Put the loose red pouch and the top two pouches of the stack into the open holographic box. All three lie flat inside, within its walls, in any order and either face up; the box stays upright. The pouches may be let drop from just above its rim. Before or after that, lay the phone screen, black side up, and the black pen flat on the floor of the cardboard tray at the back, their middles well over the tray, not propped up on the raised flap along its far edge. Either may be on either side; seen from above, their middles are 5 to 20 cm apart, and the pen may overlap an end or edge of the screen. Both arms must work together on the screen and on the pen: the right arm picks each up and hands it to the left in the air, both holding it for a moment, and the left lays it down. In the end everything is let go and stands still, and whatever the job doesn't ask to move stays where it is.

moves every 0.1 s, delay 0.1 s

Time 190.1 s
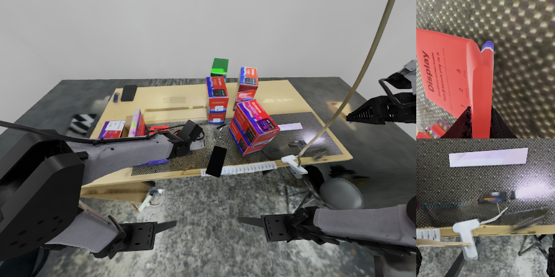C557 R618564310496588547600502506094 L470631327484580558519560423013

hold
hold
L502486494496500499500
L504472488493500498500
L507458473486500497500
L506449457480499496500
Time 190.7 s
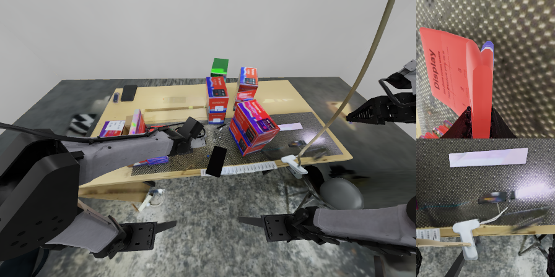C557 R618564310496588547600502506094 L472628328486581556519558421013

L507446439475498495500
L508449426472499494500
L500470435476498497500
L496477437476498498500
L495478440477497498500
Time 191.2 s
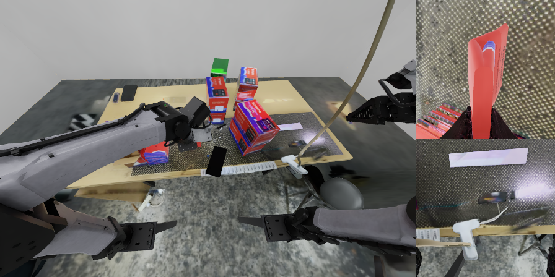C557 R618564310496588547600502506094 L479609315495592539522539411013

L495481453483498500500
L492489466488498502500
L487497475492498504500
L487497481495498504500
L490496484496498502500
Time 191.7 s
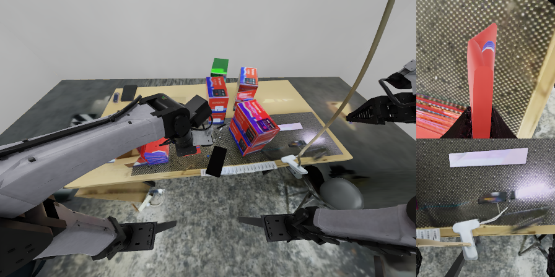C557 R618564310496588547600502506094 L480606307495596526523526406013

L490496485496498502500
L491496485496498502500
L491496485497498502500
L491496485497498502500
L491496486497498502500
L491496486497498502500
L491496486497498502500
L491496486497498502500
L491496485497498502500
L492496487497499502500
L494496489
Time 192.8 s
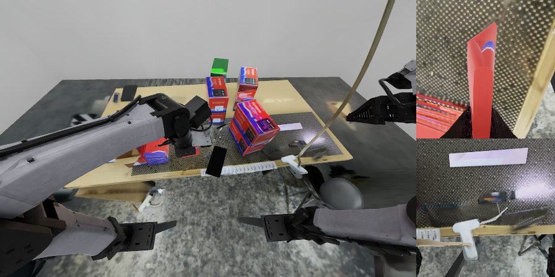C557 R618564310496588547600502506094 L479606306494597524524525406013

L495497491
L496497492
L497497493
L497497493
L497497493
L497497493
L497497493
L497497493
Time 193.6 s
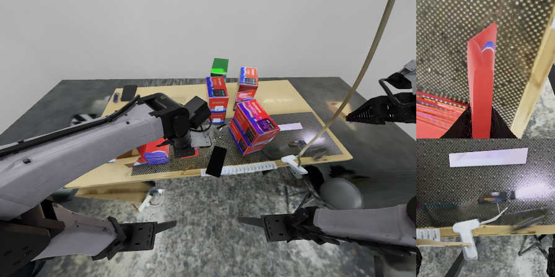C557 R618564310496588547600502506094 L478606304493597523524524406013

L498499495
L498501496
L499503497
L499503498
L499503498
L499503498
L499503498
L499503498
L499503498
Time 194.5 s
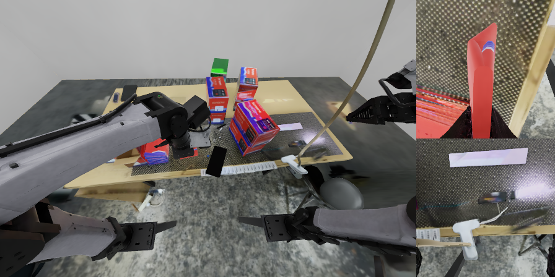C557 R618564310496588547600502506094 L477604303493597523524524406013

L500502499
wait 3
L498506509499500499500
L496511518498500499500
L494516526497500499500
L494521534497501499500
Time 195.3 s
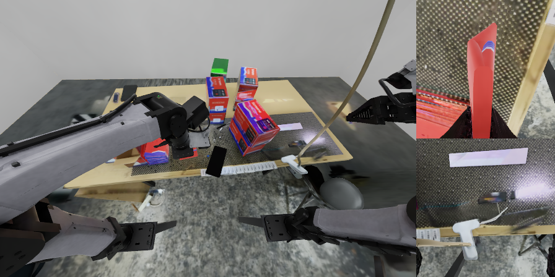C557 R618564310496588547600502506094 L476605303493597521525522406013

L497525540497502499500
L501524544497503498500
L502523546498504497500
L501526545498504497500
L500527541497504497500
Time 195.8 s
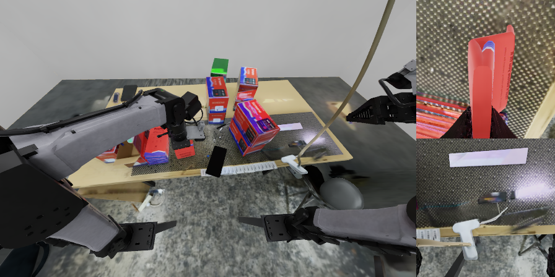C557 R618564310496588547600502506094 L472613314492599514527516405013

L500526540498504497500
L502522530498504497500
L502524526498504498500
L502520525499504498500
L502518528500503497500
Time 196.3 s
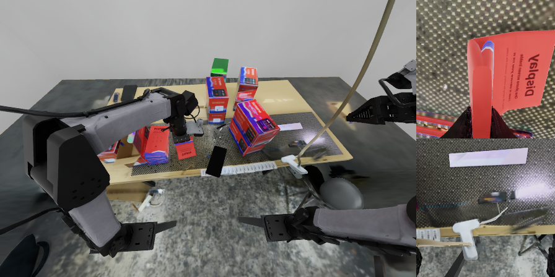C557 R618564310496588547600502506094 L470620323494599510527511404013

L500516524500503498500
L500515522500502498500
L501514521500503498500
L501515521500503498500
L500516520
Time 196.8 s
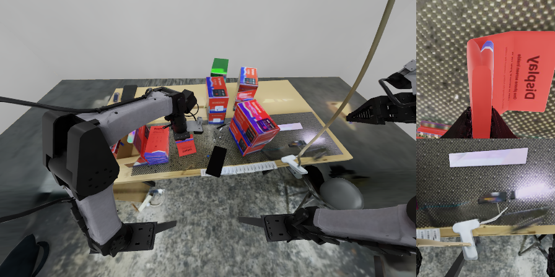C557 R618564310496588547600502506094 L470623328495600509526510404013

L499516519499502499500
L500516519
L499515518
L499514514
L499512512
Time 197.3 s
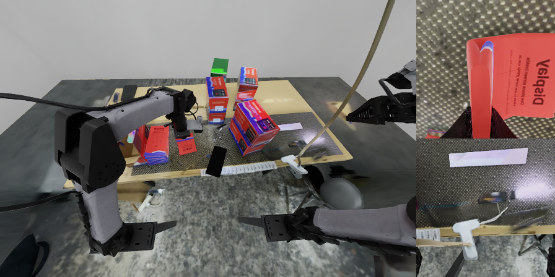C557 R618564310496588547600502506094 L470625331496600508526509404013

L499512511
L499512510
L499512510
L499512510
L499512510
L499512510
L499512510
L499512510
L499511509
L499510507
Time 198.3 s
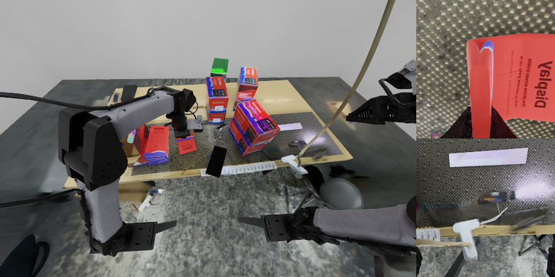C557 R618564310496588547600502506094 L470625332497600508525508404013

L498509504
L498508503
L498507503
L498507503
L498507503
L498507503
L498507503
L498507503
L498507503
L498506502
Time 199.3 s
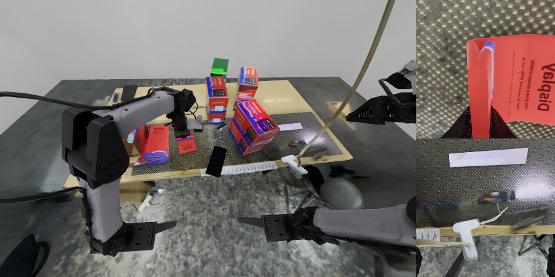C557 R618564310496588547600502506094 L470626333497600507524507403013

L498505501
L499505501
L499505501
L498505501
L498504501
L499504501
L499504501
L499504501
L499504501
L499504501
L499504501500500501518
L499504501500500501518
L499501500500500500511
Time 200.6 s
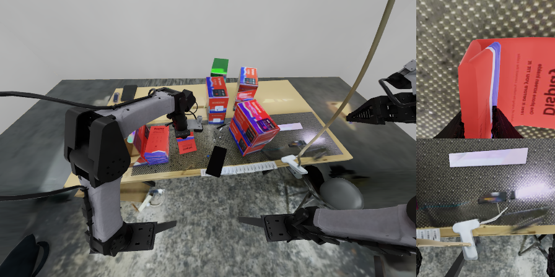C557 R618564310496588547600502506094 L470628334497600507525507403024

L499493498
L499490498
L499490497
L499490497
L499490496
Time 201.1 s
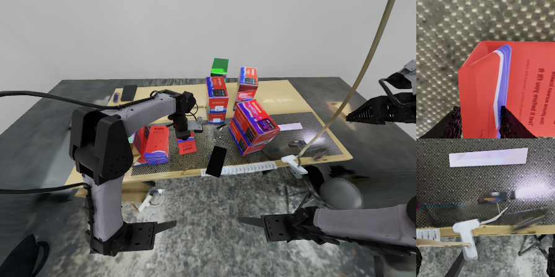C557 R618564310496588547600502506094 L470630335497600507525507403030

L497490504503500501500
L496489511506500502500
L494489518509500502500
L493488524511500502500
L493480524511500503500
L494473523511500503500
L500462506509500502500
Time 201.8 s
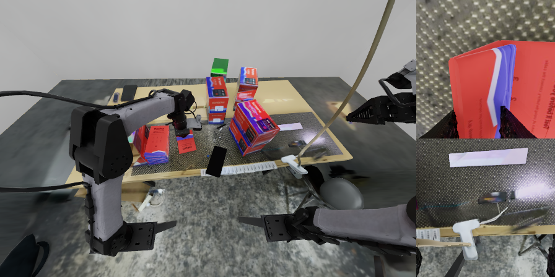C557 R618564310496588547600502506094 L468629340495599513525514404030

L505454488507500502500
L510461470506499501500
L513464457506498500500
L515469451506497500500
L517476458508496498500
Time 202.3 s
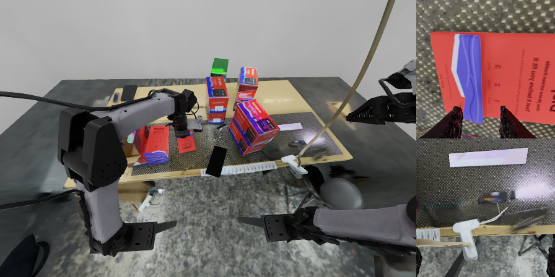C557 R618564310496588547600502506094 L469626336492598516523517404030

L514483466509495498500
L511486471509495497500
L510484478509495497500
L509479488509495496500
L507481494509496496500
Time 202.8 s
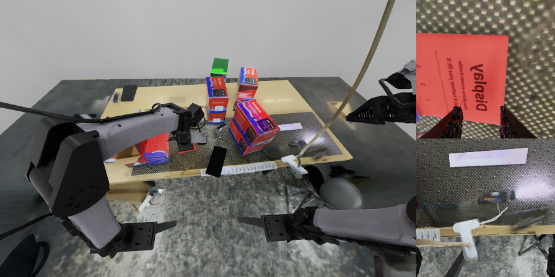C557 R618564310496588547600502506094 L473628319489598516523518404030

L505484495508496496500
L504486493507497497500
L505485493507498497500
L506484495507498497500
L505483495507498497500
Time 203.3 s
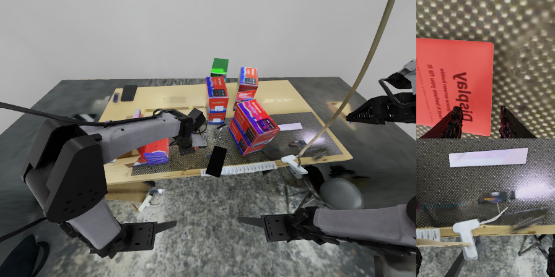C557 R618564310496588547600502506094 L474632317489598517525519405030

L505483496507498497500
L504483495506498497500
L504481496506498497500
L504479497506498497500
L504477498506498497500
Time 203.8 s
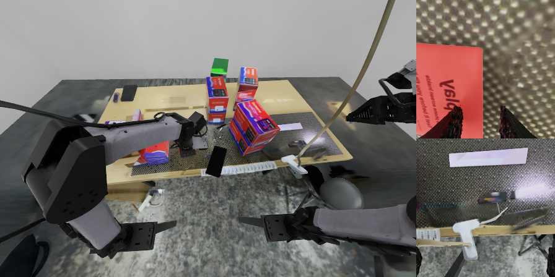C557 R618564310496588547600502506094 L475634316489598518525520405030

L504477497506498497500
L503477497506498497500
L503477497506499497500
L503477497506499497500
L503477497506499497500
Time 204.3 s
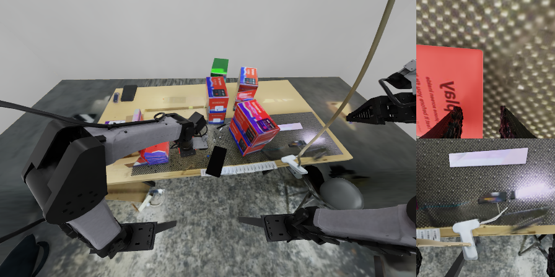C557 R618564310496588547600502506094 L475634316490598518526520406030

L503477497506499497500
L503477497505499497500
L503477497505499498500
L503477497505499498500
L503477497505499498500
L500500500500500500500
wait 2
L501498498
L502495498502500499500
L502491498504499498500
L502488499506499497500
L501489499505499497500
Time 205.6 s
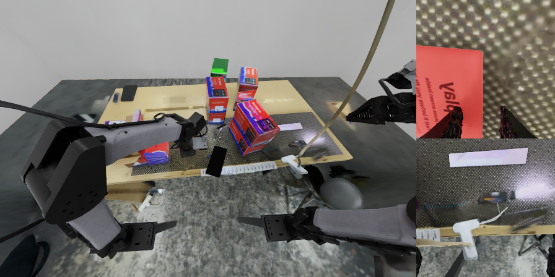C557 R618564310496588547600502506094 L475634316490598518526521406030

L501489499505499498500
L501489499504499498500
L500489499504499498500
L500489499504499498500
L501489499504499498500
L501489499504499498500
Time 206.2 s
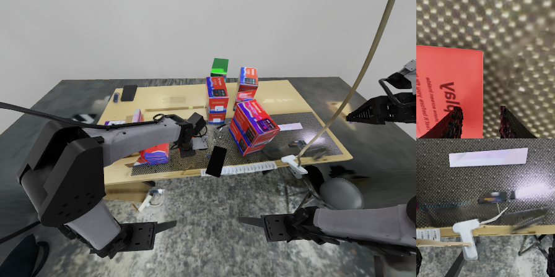C557 R618564310496588547600502506094 L475635316491598520526522406030

L500489499504499498500
L500489499504499498500
L501489499504499498500
L501489499504499498500
L500489499503499499500
L500489498503499499500
L500489499503499498500
L501489499503499498500
L501489498503499499500
L501489498503499499500
L500489499503499498500
L500489498503499498500
L501489498503499499500
L501489498503499499500
L501489498503499498500
L500489498503499498500
L500489498503499499500
L500489498503499499500
L501489498503499498500
L501489498503499498500
L500489498503499499500
L500489498503499499500
L500489498503499499500
L500489498503499498500
L500489498503499498500
L500489498503499499500
L500489498503499499500
L500489498503499499500
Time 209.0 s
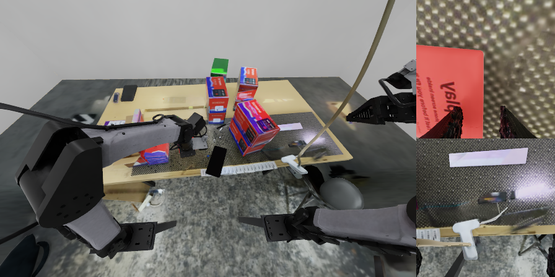C557 R618564310496588547600502506094 L475635316491597521526522406030

L500489498503499499500
L500489498503499499500
L500489498503499499500
L501489499
L501490499
L501492500
L501494500
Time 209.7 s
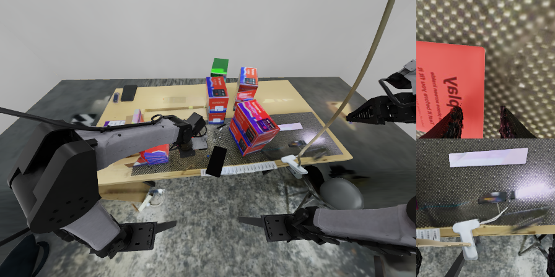C557 R618564310496588547600502506094 L475633316491597523527524407030

L501495500
L501495500
L501492499
L503485498
L504481498
L504482498
L502484499
L501487500
L500488500
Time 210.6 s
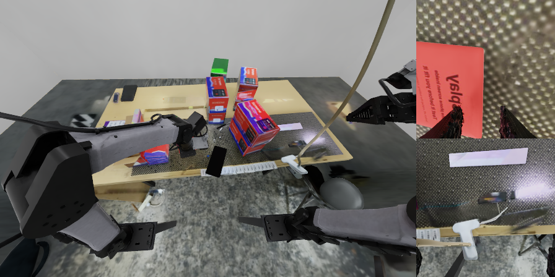C557 R618564310496588547600502506094 L476631316492597524527525407030

L501489501
L501488501
L501488501
L501488501
L501488501
L501488501
L501490501
L500492500
L501493500
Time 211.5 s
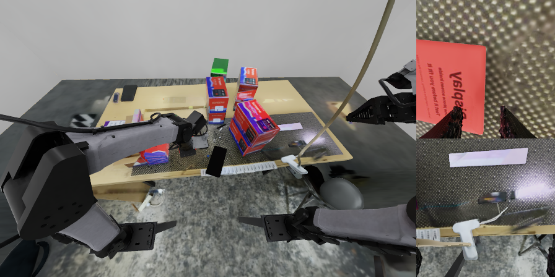C557 R618564310496588547600502506094 L476630316492597524527525407030

L501493500
L501493501
L501493501
L501493501
L501493501
L501493501
L501494501
L500496500
L500496500
L500496500
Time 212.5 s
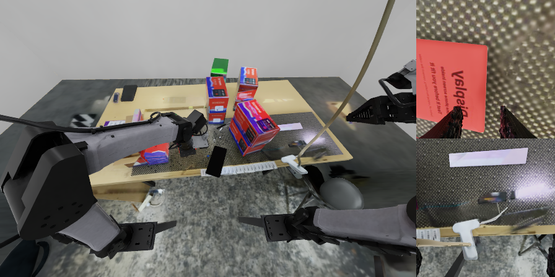C557 R618564310496588547600502506094 L476629316492597523527525407030

L500496500
L501496500
L501496500
L501497500
L501497500
L501497500
L501497501
L501497500
L501497500
L500497500
L500498500
L500498500
hold
L500498500
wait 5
L500506501500500500492
L501511502500501500492
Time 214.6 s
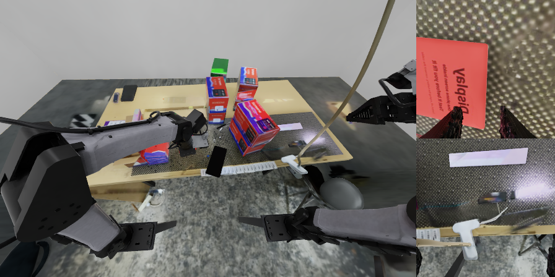C557 R618564310496588547600502506094 L476628316492597524527525407028

L500515503
L500518503
L500519502
L499523501
L498525501
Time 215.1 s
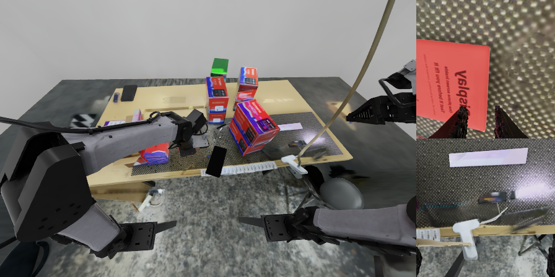C557 R618564310496588547600502506094 L476628316492597524527526407022

L498528500498502501500
L498529500498502501500
L498527500498502501500
L498525500498502502500
L498523500497502502500
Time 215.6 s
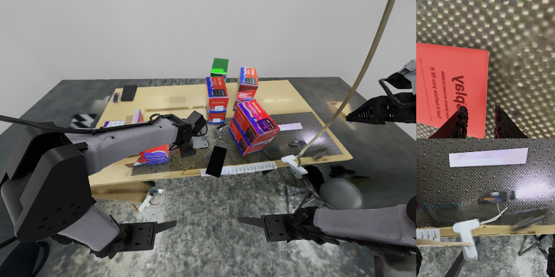C557 R618564310496588547600502506094 L476630316493596526528526408022

L497523499497502502500
L497523499497502502500
L497523499497502502500
L497523499497502502500
L497523499497502502500
L496523499497502502500
L497521498497502502500
L499513499
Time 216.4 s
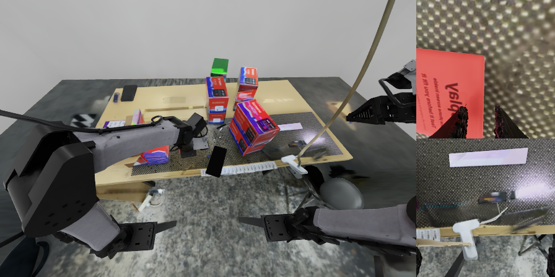C557 R618564310496588547600502506094 L476634316493597525526526407022

L500507500
L499507500
L499507500
L499507500
L499507499
L499507499
L499507499
L499507499
L499507499
L499507499
L499507499
L499507499
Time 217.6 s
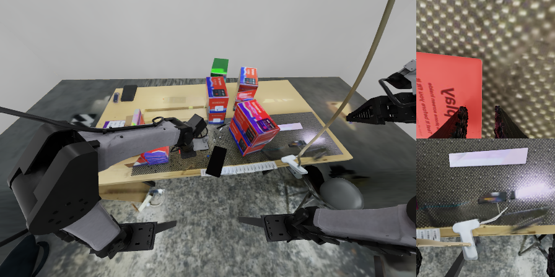C557 R618564310496588547600502506094 L476634316493597525525526407022

L499506499
L499506499
L499506499498500501478
L499506499498500500478
L500507495497500500492
L499507494496500500493
L499507493496500500493
L499507493496500500493
L499507493496500500493
L499507493496500500493
L499508493496500500493
L499507493496500500493
L499507494496500500493
L499507494496500500493
L499507494496500500493
L499507494496500500493
L499507493496500500493
L499507494496500500493
L500507494496500500493
L500507494496500500493
L500506495497500500493
L500506495497500500493
L500506495497500500493
L500506495497500500493
L500507495497500500493
L500506495497500500493
L500506495497500500493
L499492498497500500493
L498477503497500500493
L497464507497500499493
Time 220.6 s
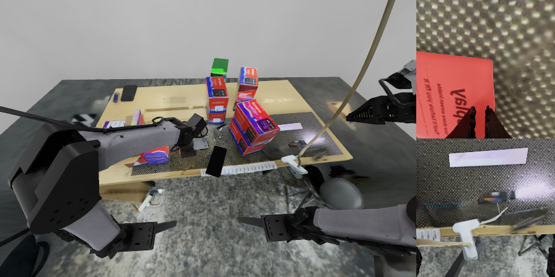C557 R618564310496588547600502506094 L476634318492596527526528407009

L496452511
L495442514501499497493
L494438514502498496493
L492433514503496493493
L491428514504495491493
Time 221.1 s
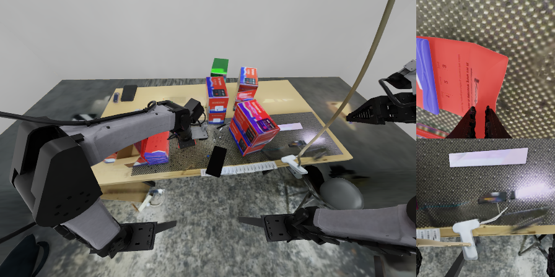C557 R618564310496588547600502506094 L475622324495597525529525407009

L491424514505494489493
L492421513506494487493
L492419512507493486493
L492419511507493486493
L493424509507493486493
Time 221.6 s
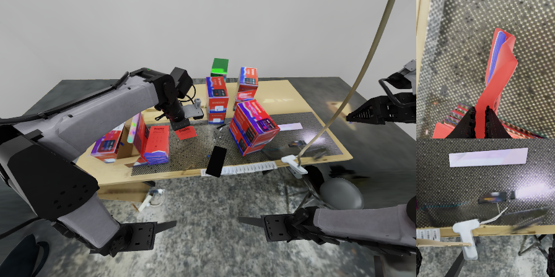C557 R618564310496588547600502506094 L473600333505595530539526412009

L493431507505492487493
L495456500502494491493
L497475495499496495493
L498488491498497497493
L500487493500497498493
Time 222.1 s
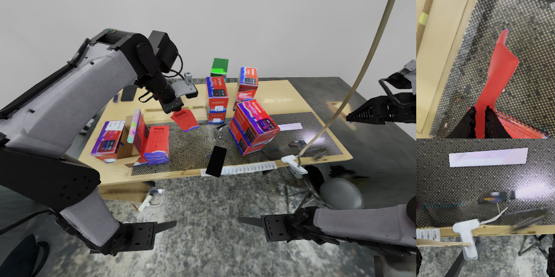C557 R618564310496588547600502506094 L471584337514593535546525415009

L500482496502497497493
L500481497503497497493
L500481497504498497493
L500481498504498497493
L500481498504498497493
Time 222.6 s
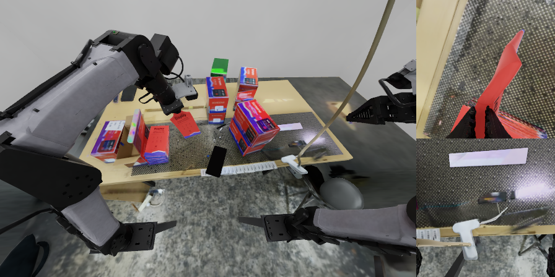C557 R618564310496588547600502506094 L471585336513594532546523414009

L500481498504498497493
L500481498504498497493
L500481498504498497493
L500481498504498497493
L500482498504498498493
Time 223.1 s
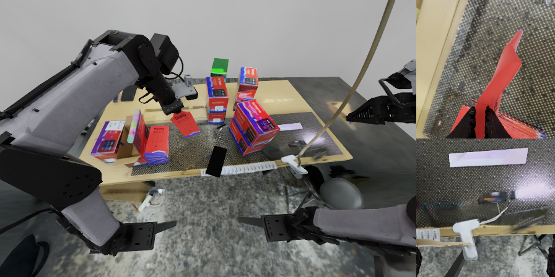C557 R618564310496588547600502506094 L471585336514594532547523415009

L499484498503499498493
L499487497503499499493
L499489497
L499491497
L498490497
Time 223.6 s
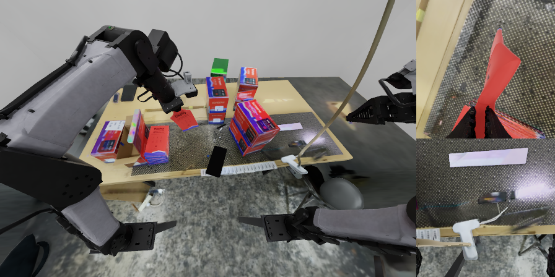C557 R618564310496588547600502506094 L471583337514593534549523416009

L498491497
L498491497
L498491497
L498491497
L498491497
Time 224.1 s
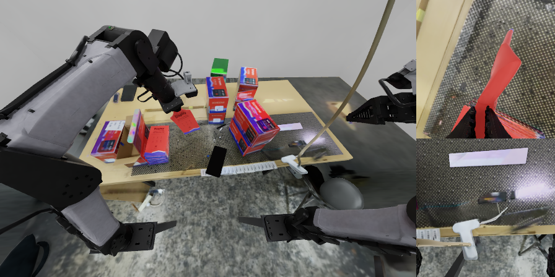C557 R618564310496588547600502506094 L471583337514593534549523416009

L498492498
L498496499
L499500500
L500503501
L500503501
